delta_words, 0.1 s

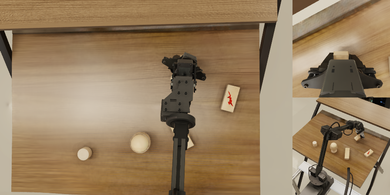R 25 734 87, 4 94 34, 92 10 -39, 29. Camera 786, -8 100 1, 100 8 0

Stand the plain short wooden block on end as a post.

R left 10 up 15 near 6 tipaway 10 ccw 5 tipright 3 close 29
